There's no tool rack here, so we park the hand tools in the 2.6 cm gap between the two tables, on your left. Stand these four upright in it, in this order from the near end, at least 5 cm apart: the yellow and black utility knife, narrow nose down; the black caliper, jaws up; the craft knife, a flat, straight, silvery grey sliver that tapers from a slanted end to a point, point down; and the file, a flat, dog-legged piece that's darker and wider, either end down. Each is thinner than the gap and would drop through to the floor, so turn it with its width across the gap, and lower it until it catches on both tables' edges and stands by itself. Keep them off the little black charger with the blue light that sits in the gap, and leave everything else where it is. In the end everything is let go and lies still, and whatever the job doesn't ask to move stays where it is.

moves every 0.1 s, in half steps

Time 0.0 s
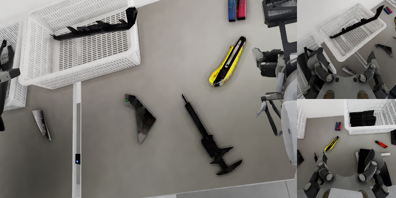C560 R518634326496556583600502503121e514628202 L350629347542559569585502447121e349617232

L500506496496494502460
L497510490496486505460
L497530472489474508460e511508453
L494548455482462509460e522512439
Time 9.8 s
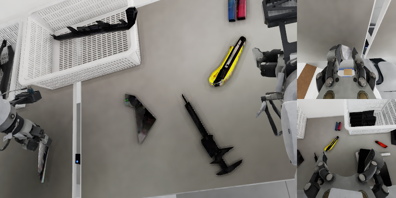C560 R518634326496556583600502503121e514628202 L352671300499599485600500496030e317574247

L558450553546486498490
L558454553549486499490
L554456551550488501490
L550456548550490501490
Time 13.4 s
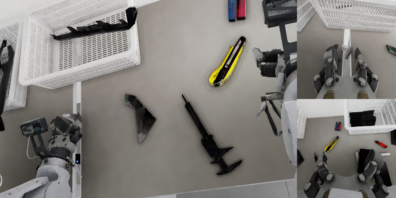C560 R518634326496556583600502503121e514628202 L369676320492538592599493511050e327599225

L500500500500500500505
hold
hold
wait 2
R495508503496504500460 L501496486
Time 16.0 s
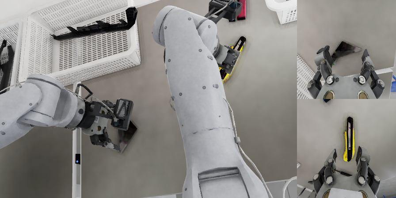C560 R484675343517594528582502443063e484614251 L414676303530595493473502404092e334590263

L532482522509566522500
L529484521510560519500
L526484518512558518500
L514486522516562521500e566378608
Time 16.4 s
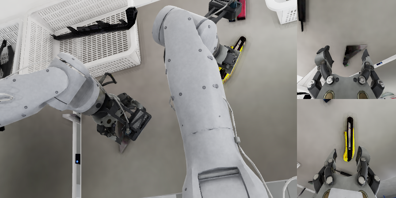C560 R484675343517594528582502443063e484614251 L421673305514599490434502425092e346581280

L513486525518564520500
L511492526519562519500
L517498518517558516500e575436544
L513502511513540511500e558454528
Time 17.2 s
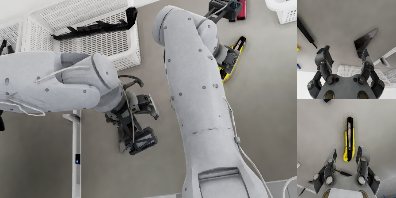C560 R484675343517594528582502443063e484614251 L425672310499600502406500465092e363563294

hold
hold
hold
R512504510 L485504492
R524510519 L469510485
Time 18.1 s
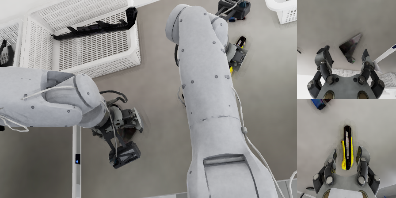C560 R488682347517595528582502442063e486612255 L412679304499600502406500465092e357560293

R503510501500500500460 L487536498
R500506500500500500460 L494524497
R500502500500500500460 L500512500499500498460e521488509
R500502500500500500460 L500506500499500498460e524482510
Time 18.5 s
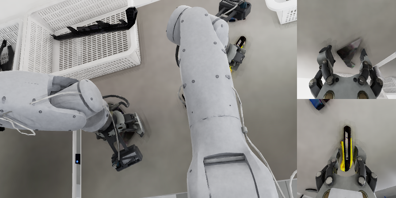C560 R488683347517594528582502442042e486611255 L412684303500600502406501465081e360561293

R499502498500500500460 L494500506501502502460
R499502498500500500460e511504499 L491502500499500503460
Re511504499 L494502501501500502460
R504502500 L494502501501500502460
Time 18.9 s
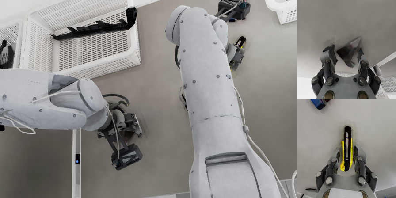C560 R488683347517594528582502442041e487612255 L412683304500600502406501466064e361559294

R501490497500496500490 L496490500499498503490
R497478495 L496476500498496501490
R477468487503478501490 L496456505489482492490
R455464479504460500490 L494442510481466485490
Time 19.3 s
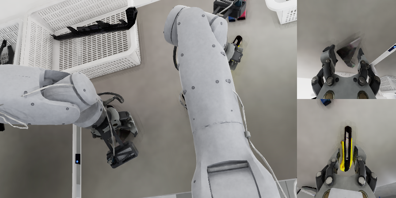C560 R485678345513595530588503452041e488614252 L410678302502600495410499457064e357556293

R435470467504448500490 L486440525477454478490e448458480
R422476464504442503490 L483442532474446473490e444466475
R418480464502438504490e524524469 L471450543475444470490
R421484463499436503490e530518480 L471456543476444467490
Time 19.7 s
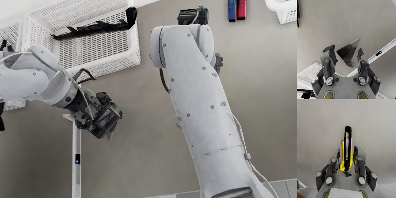C560 R471674338498594533600505492041e490620244 L407667307526595481432504427064e345551287

R433486463499434498490 L473460546481444465490
R435490462496434497490 L475462547483444464490
R437492459494432497490 L473466548487442462490
R440492459494432494490 L473468551491442462490
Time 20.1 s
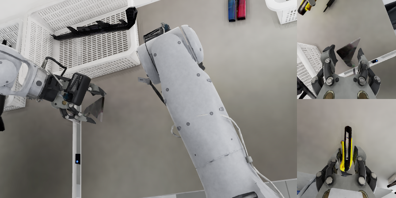C560 R459672331485596526592504540041e494621244 L402660316557581487468507405064e333554278

R446492463497436495490 L471470547495442462490
R448494462497438495490e557488531 L472470549498442462490
R453498459499436494490 L470474545503442462490
R461502457502432492490 L470474545505442463490
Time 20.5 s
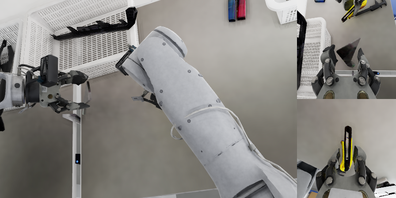C560 R449671323478596516564502576041e500619248 L397654326577562516512510401064e324557268

R451506451503432496490 L468476537509442466490
R445508448502432499490 L469478535512442467490
R441510445501432502490e526482527 L467482527514442470490
R440510443499434503490e528476535 L466484525515442474490e481526460
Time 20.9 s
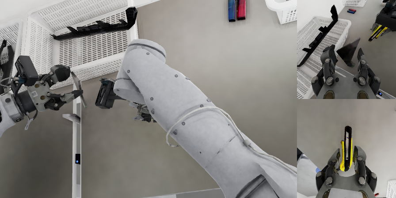C560 R437672314471596505521501598041e503617251 L390649335573541555555513417064e319561259

R453518446500434500490 L464486517516442475490e487528466
R448520444499434503490 L459490513518440479490
R444526441497438506490 L455498501518440483490
R443528444496440505490e487468539 L458500493517440484490
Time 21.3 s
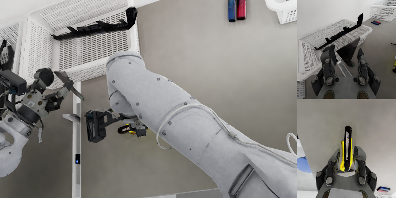C560 R425676304468594491475501597041e502613255 L379647339544522587587513453064e318567256

R461532460496456502490e496458548 L456508485516440487490
R481532476499470498490 L454512481516440492490
R499530489500486496490 L458516481515444494490
R503524494500494496490e501474524 L463516486515448494490
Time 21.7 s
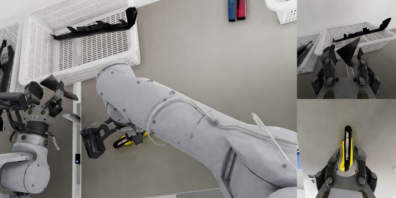C560 R420681300470594485458501591041e501607262 L368649336503509600599511496064e322578256

R503516494499498498526e508474523 L477512494512464498490e522566482
R509510500500500496526 L488508499509478500490e515552476
R511508499498502496523 L492502502504488500490
R506508494497500499506
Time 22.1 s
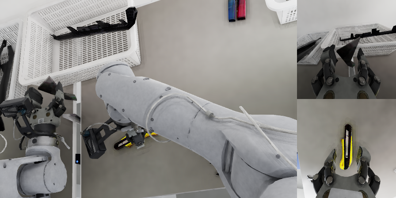C560 R420682301470594485457501591065e501604265 L365650336489504599599511510064e325587254

R503506494 L499498503
R505506493
R504504495
R504504498
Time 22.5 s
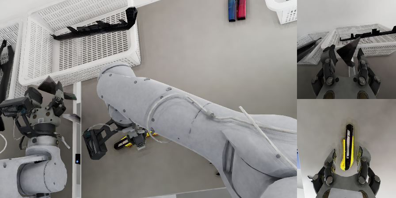C560 R421682300471594484457502590066e502604265 L365650336489504599599511510064e326588254

hold
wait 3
L503510501502500504490
L505520502504498507490
L504532500503498505490
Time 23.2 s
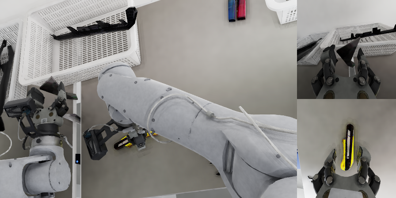C560 R421682300471594484457502590066e502604265 L366653336488502599598514511064e327590254

L502538499
L499530498e508526480
L499518498e503520476
L496510497500500500524
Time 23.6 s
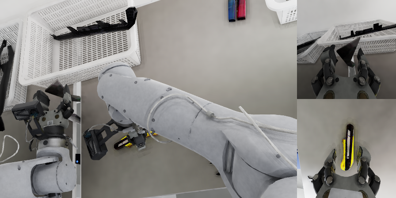C560 R421683300471594484457502590066e502604265 L366657337488501599598514512065e330595252

L499506498500500500524
L499504498498500501521
L502502499498500501505
hold
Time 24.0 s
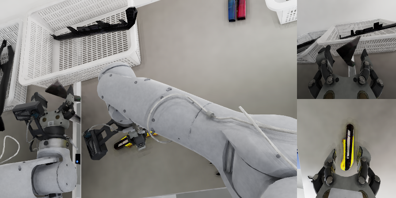C560 R421683300471594484457502590066e502604265 L366658336488501599598514512086e330595251

hold
hold
R500484500 L501500486
R500470500 L502500470
R516446514502508504500 L513496457491514496500
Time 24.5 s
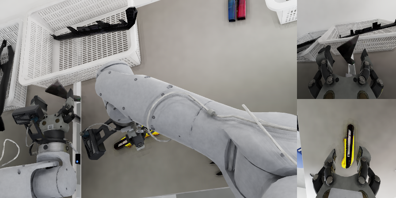C560 R421679300470594484458503591066e505603266 L367658333490503599599514509086e328593250

R535432524501516506500e565462524 L522490452483528493500
R576440546499524507500e594456520 L540492452477542492500e449432482
R610454562501526506500 L559500453472552490500e457432482
R625466565500530504500 L565508456469552494510
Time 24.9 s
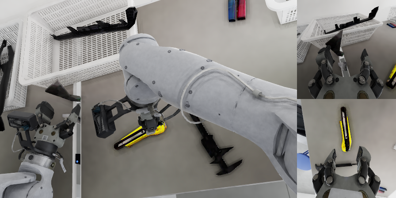C560 R436668308463592488474502596066e521597267 L377658323523520595597505476088e320581247

R621468562499532503500 L565510461471552497510
R622470560499534503500 L570510465471552502507
R624472559499534503500 L567512469472550508500
R626474553501532502500e575466474 L571508471473552512500
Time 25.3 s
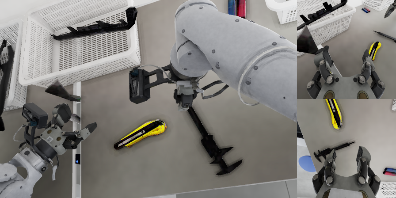C560 R460663319459591496496503600066e537593262 L393662314555541573580497441095e316572248

R623474552500532500500e568464475 L572508473474552514500
R628474550500534500500 L572506478478552518500
R627476548500536500500 L573508479480552522500
R629476547503536501500 L576504480484552525500
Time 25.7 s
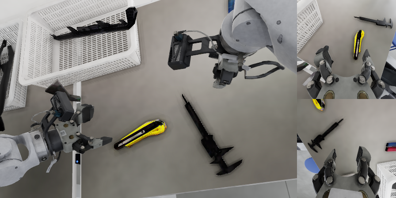C560 R485658328459591506520503598066e548587257 L407666306569562538553493415095e317569252

R628476545503534501500 L578502481486554525500
R619478541501532502500 L582502479488554529500e534528552
R609478539501530502500 L580502485492554532500e546536561
R576482528501520502500 L583500481495552530500
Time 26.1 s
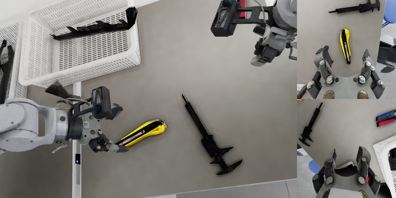C560 R507654335460591515540502592066e554584252 L422668300561579504518492402095e325574264

R551486518502512499500 L583502481498552530500
R518492508 L585502477503554532500
R505496504 L584502476506554533500
L584500471508554532500
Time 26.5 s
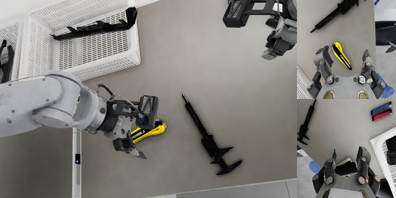C560 R511653337461591517543502590066e556583251 L437669294537592486481493402095e344578280

L583500474511554530500
L584500471516552530500e631518550
L584500471519552528500e637518536
L589500466520552525500
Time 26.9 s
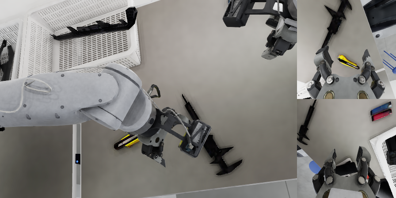C560 R511653337461591517543502590066e556582251 L452669289511599488447496415095e370581290

L584500471524552524500
Re504488503 L583504469526552523500
Re504486503 L582506470529550521500
R504500498 L577510470527546517500
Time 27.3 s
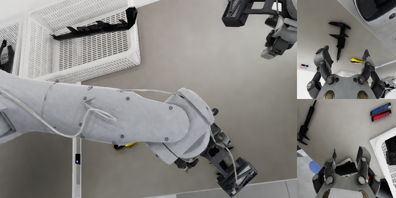C560 R511653337461591517543502590066e556581252 L468670283494600506421499439095e398580290

L571514471525544514500
L549514481519530510500e586480475
L530514484510518506500e560478481
L511506503506508503500
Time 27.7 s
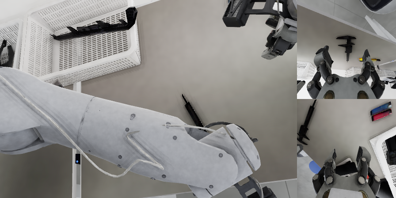C560 R511653337461591517543502590066e556581252 L477672279490598519410500456095e413577286

L502502504
hold
hold
hold
L504516495
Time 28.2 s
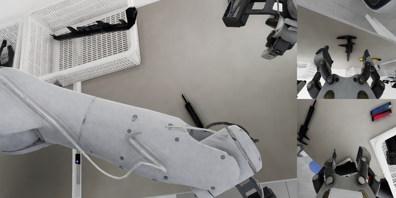C560 R511653337461591517543502590066e556581252 L477673280490598520410500456095e414578285

L508532489502502499500
L508548485
L504554486
L501540493
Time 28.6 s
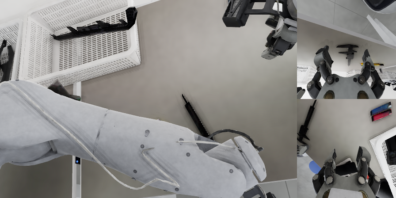C560 R511653337461591517543502590066e556581252 L478681278491597520410500457095e416582282

L500524496
L502512499498502501460
L501506497498502501460
L502502499500500500460
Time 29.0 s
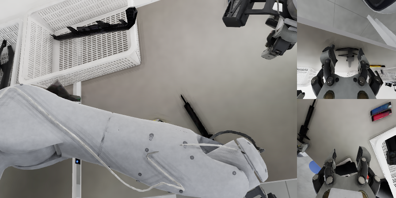C560 R511653337461591517543502590066e556581252 L479683278491597520409500458066e417583281

L498502496500500500460e495512496
L498502496500500500460e494512497
L497504495498498501460
L498502496
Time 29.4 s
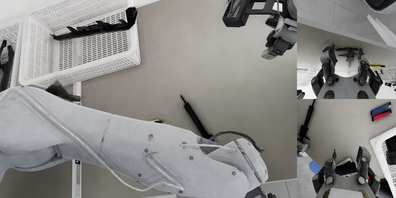C560 R511653337461591517543502590066e556581252 L479683278491597521409500458066e416584280

L498502496
L498502496
L498502496
L498502496
L496502497
L498502496
L498502496
L498502496
L498492496
L498480496
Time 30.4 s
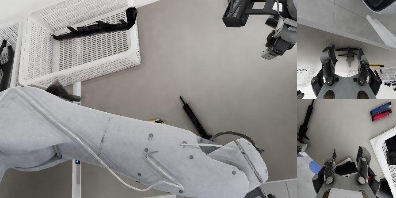C560 R511653337461591517543502590066e556581252 L478682277490597520410499457066e416584281

L500468500
L501462502
L502476504
L504490503
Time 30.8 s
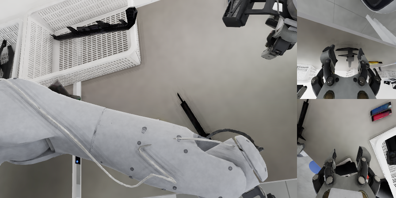C560 R511653337461591517543502590066e556581252 L478677277490597520410499457066e416582282

hold
hold
hold
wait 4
L500488500497498499490
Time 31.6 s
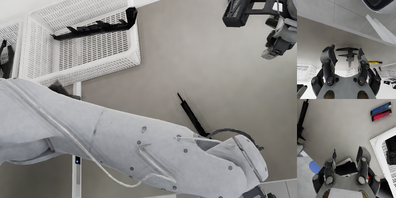C560 R511653337461591517543502590066e556581252 L479677277490598520410500457066e415581283

L500478500496494497490
L502452508489484492490
L502432512483476489490
L500412525477470483490e442446544
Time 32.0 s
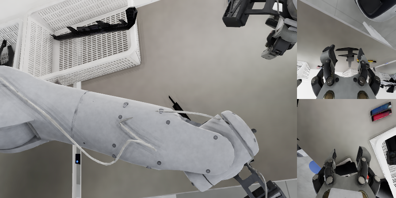C560 R511653337461591517543502590066e556581252 L478667278494599508416499446066e409577288

L498404526472468477490e425444547
L491402534472466472490
L486406533472464469490
L480414526472462465490
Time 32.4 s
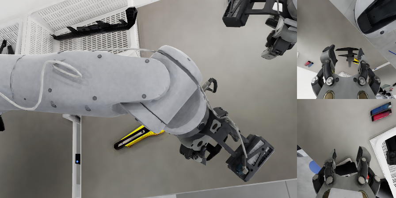C560 R511653337461591517543502590066e556581252 L477648283515598488432502426065e390569294

L477420526471462463490
L469428523472462460490
L467430522476462459490
L463436520479460457490
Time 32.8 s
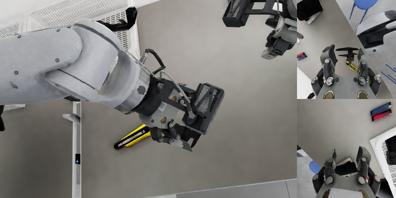C560 R511653337461591517543502590066e556581252 L472633288547586480456503410065e363571292

L460440519482460453490e367538437
L455448517486460453490e370540422
L454450515488460452490
L452454512491460453490
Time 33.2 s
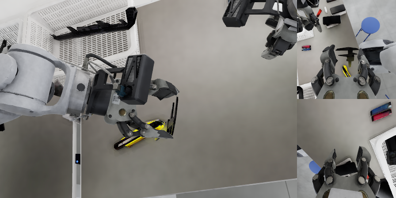C560 R511653337461591517543502590066e556581252 L464621292578562491485505401065e338576277

L448458514493460454490
L445462511499460455490
L443464512502458456490
L443468508506460456490
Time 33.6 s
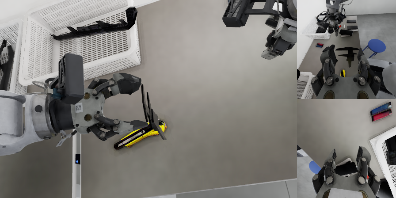C560 R511653337461591517543502590066e556581252 L454611296593531518518506402065e322574258

L440472507508460460490
L437478504510460463490
L436478502513458464490
L432482500515458465490e488510456
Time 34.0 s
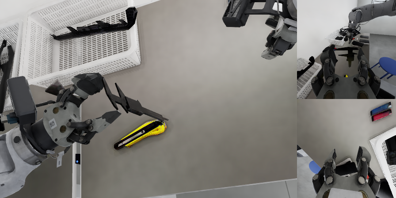C560 R511653337461591517543502590066e556581252 L441603300587500549549506413065e316572247

L431486498517458468490e495522464
L423492500518454474490
L420496499517454477490
L414506496514454484490
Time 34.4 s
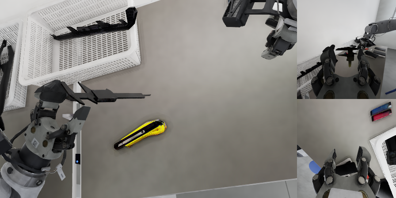C560 R511653337461591517543502590066e556581252 L424599301564476573576507436065e316576241

L407516495509452491490
L402528491499452498490
L400534487492454502490
L406540484484460504490e490490456
